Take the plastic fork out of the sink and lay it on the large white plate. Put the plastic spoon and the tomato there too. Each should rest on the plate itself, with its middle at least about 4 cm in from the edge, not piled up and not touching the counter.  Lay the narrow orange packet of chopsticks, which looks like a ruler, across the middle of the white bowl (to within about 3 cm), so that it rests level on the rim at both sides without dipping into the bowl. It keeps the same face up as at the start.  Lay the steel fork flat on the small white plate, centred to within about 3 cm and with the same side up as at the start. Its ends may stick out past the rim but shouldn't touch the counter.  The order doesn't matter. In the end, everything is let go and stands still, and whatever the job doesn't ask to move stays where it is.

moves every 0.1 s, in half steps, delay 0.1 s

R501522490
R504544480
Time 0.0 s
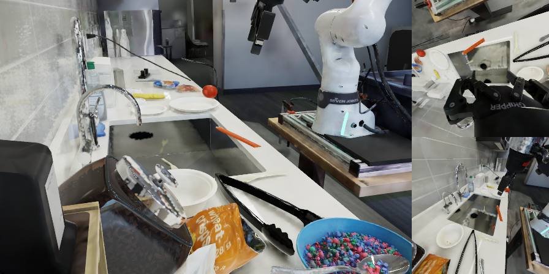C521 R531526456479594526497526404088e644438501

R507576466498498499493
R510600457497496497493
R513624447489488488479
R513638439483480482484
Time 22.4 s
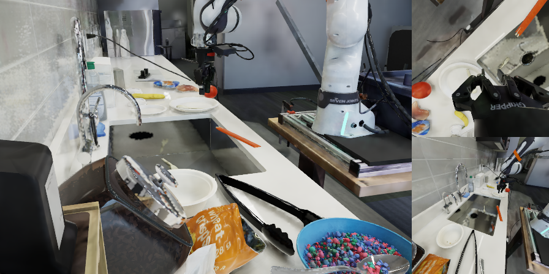C521 R503576557499600497452497412043e583436517

R573490353506552500500
R570490355506552500506
R567490358508550501500
R566498360508546501506
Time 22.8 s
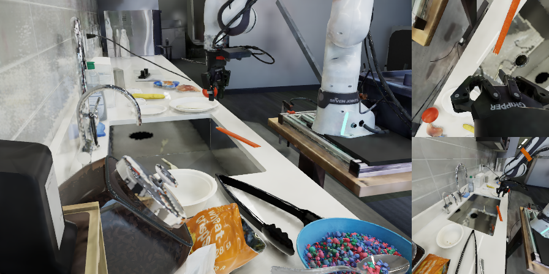C521 R513577533501600497431498427051e594432508

R562506360508542502500
R556520373506536502500
R548530383503530503500
R536534407503520503500
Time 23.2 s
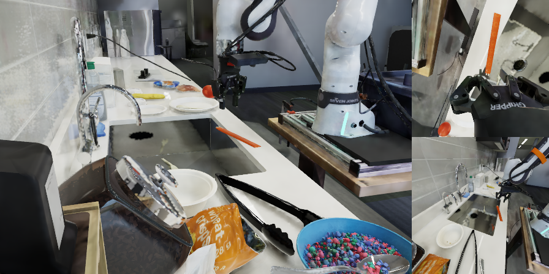C521 R523579511501600499419500441056e603431502

R527538423503514503500
R512524451501508503500
R498516472500506500500
R490508486
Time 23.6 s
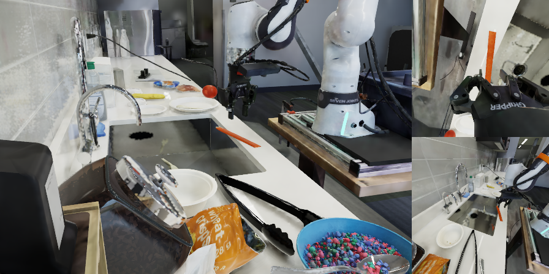C521 R529584501500600500416500446056e604431500

R486504491
R484504491
R484502491
R486502491
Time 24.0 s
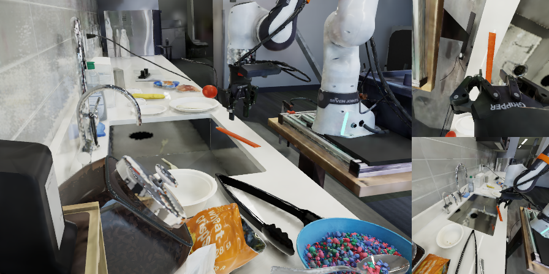C521 R529584500500600500416500446056e603431500

R487502494
R490502499
R495502503
R498500506
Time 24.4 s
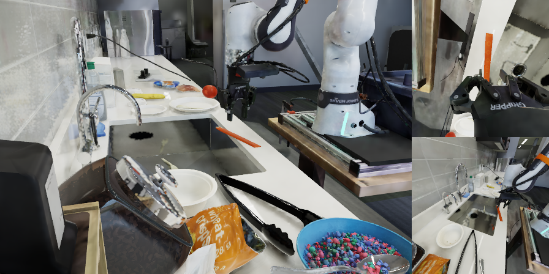C521 R528585498500600500415500447056e602431500

R501500504
R501498504
hold
hold
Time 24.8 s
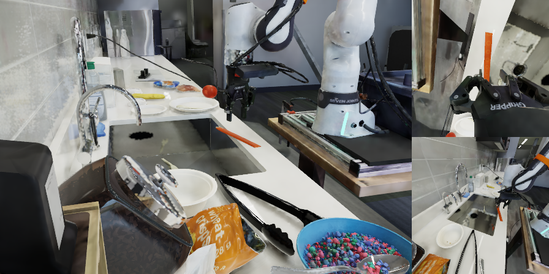C521 R527585499500600500415500448056e601431500

hold
R499514508
R496530513
R495552515
R498568512
R500572506
